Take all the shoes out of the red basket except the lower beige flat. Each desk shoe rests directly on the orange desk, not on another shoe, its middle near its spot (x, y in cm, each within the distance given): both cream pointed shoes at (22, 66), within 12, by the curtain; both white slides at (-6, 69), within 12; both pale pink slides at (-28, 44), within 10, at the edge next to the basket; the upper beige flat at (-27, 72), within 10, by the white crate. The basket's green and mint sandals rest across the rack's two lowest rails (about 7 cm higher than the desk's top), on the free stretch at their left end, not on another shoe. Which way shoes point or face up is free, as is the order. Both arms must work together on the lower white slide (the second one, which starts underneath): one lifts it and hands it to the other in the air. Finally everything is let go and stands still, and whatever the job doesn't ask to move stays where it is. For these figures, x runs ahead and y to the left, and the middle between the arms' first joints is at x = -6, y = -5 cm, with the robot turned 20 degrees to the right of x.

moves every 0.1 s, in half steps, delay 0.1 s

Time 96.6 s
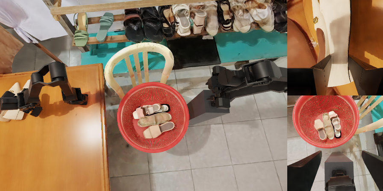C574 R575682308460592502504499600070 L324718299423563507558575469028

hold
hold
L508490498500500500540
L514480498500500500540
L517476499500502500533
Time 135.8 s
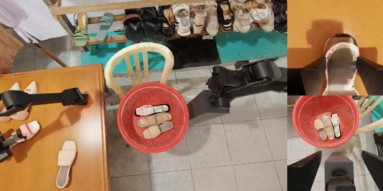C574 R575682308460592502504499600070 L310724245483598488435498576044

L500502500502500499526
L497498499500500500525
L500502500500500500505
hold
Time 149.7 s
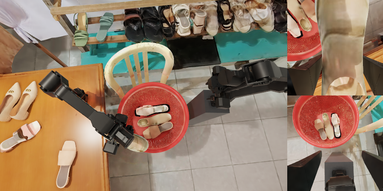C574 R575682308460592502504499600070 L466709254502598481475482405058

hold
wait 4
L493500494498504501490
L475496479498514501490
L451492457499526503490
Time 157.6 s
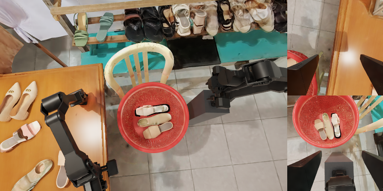C574 R575682308460592502504499600070 L455702216505596474409494458075

L654476618495432503500
L636478626496436502500
L617478629496440502500
L598480624496446500500
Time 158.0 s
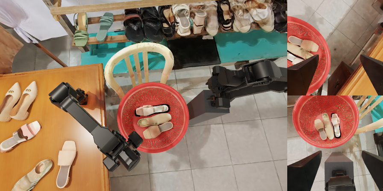C574 R575682308460592502504499600070 L484697241515596476437491423075

L578482616496452500500
L558484601496458500500
L543486584496466500500
L530490561497476499500
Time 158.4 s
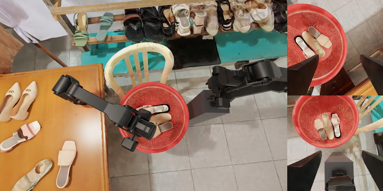C574 R575682308460592502504499600070 L497694263523595480464489407075

L517494536497486499500
L506498513
hold
hold
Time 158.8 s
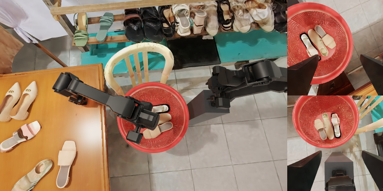C574 R575682308460592502504499600070 L499694266524595480468488406075

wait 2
L507504501
L525522497502494499500
L552546493502486499500
L574576494502478499500
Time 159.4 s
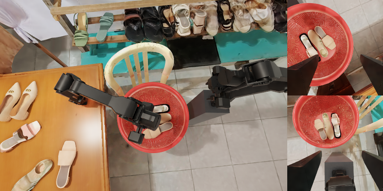C574 R575682308460592502504499600070 L503698265525595481472489405075

L588602494504474498500
L596624497503470497500
L593644501503466497500
L587660508503464497500
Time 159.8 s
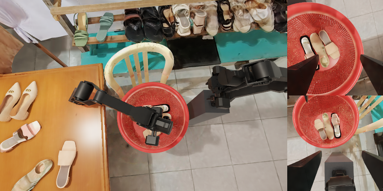C574 R575682308460592502504499600070 L523727265530595490495492400075

L577670515502464495500
L565674521502464495500
L549670524501466493500
L531658525501468493500
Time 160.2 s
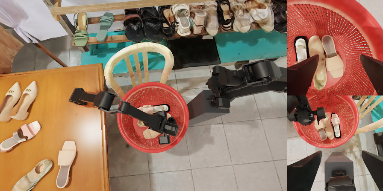C574 R575682308460592502504499600070 L534757268534594499516493401075

L519640526501472493500
L510616526500476496500
L501588522500482496500
L500552513501488497500
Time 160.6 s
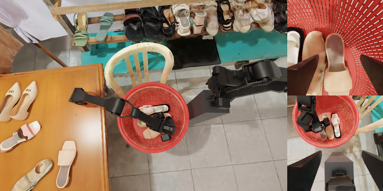C574 R575682308460592502504499600070 L535783274537593506533493406075

L500520504
L499504498
hold
hold
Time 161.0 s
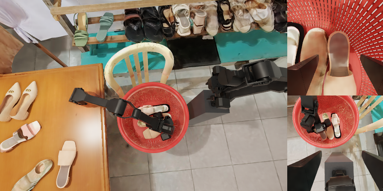C574 R575682308460592502504499600070 L535785274537593507534494406075

hold
L504512500
L509524500
L510528502497498499500
L507530501
L508528498
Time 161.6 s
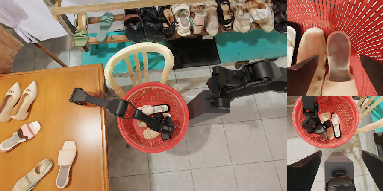C574 R575682308460592502504499600070 L537789274538592507535493406075

L509530500500498500500
L506526499
L507526501
L512524501
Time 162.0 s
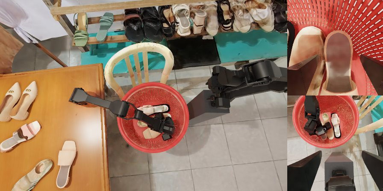C574 R575682308460592502504499600070 L538794274538592507535492407075

L512528503
L512528503
L511522504
L504512500
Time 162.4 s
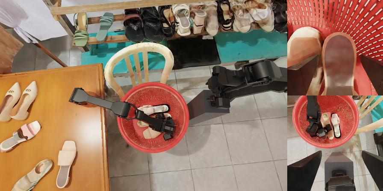C574 R575682308460592502504499600070 L541799274538592507536492407075

hold
L500500500500500500460
L498502501498500501460
L500500500498500501460
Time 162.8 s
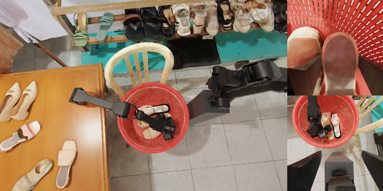C574 R575682308460592502504499600070 L541800275537592507536493407051

L498502501500500500460
L500500500499500498460
L500500500500500500460
L501500497500500500460
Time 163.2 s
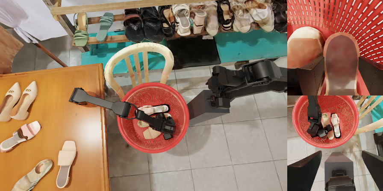C574 R575682308460592502504499600070 L541800275538592507536492407049

L501486497
L498478501
L499472503
L503468501
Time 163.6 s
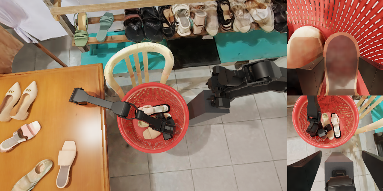C574 R575682308460592502504499600070 L541796274537592506536492407048

L501468502
L500468500
L501468502
L501470502
